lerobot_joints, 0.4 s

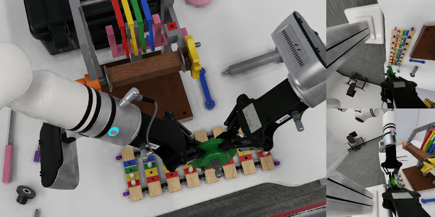R joints 22 99 -103 -73 89 82 -68, 255 -70 185, -14 74 -66, 96 -6 -28, 8. L joints -48 -99 127 66 80 67 61, 256 -22 178, -25 -66 -70, 96 -6 -28, 8. Camera 110 69 822, 32 -9 -94, -27 -96 0
{"right_j1.pos": 22.0, "right_j2.pos": 99.1, "right_j3.pos": -102.9, "right_j4.pos": -73.5, "right_j5.pos": 89.2, "right_j6.pos": 82.2, "right_j7.pos": -68.3, "right_grip.pos": 12, "left_j1.pos": -48.1, "left_j2.pos": -98.6, "left_j3.pos": 126.7, "left_j4.pos": 65.6, "left_j5.pos": 80.0, "left_j6.pos": 67.3, "left_j7.pos": 61.5, "left_grip.pos": 12}

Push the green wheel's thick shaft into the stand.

{"right_j1.pos": 22.0, "right_j2.pos": 99.1, "right_j3.pos": -102.9, "right_j4.pos": -73.4, "right_j5.pos": 89.1, "right_j6.pos": 82.1, "right_j7.pos": -68.3, "right_grip.pos": 0, "left_j1.pos": -48.4, "left_j2.pos": -98.7, "left_j3.pos": 126.7, "left_j4.pos": 65.1, "left_j5.pos": 79.9, "left_j6.pos": 67.4, "left_j7.pos": 62.0, "left_grip.pos": 37}
